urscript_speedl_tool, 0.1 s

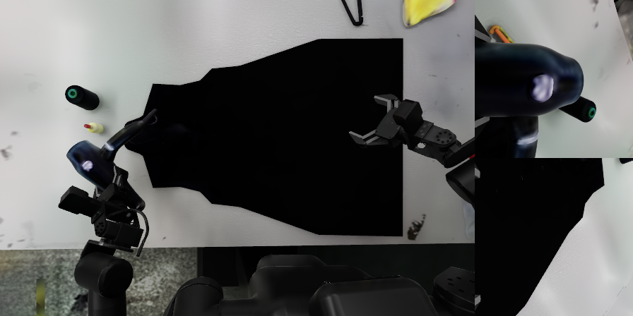R 391 702 114, -51 74 43, 56 -9 82, 106. L -295 798 -61, -38 75 54, 68 -17 71, 73. Camera 968, 9 100 0, 100 -9 0

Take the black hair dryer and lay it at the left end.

speedl(in_tool([0.000, 0.000, 0.000, 0.00, 0.00, 0.00]), a=5) # right
rq_move(0) # right
speedl(in_tool([0.038, -0.118, 0.008, 0.29, 0.04, -0.16]), a=5) # left
rq_move(178) # left
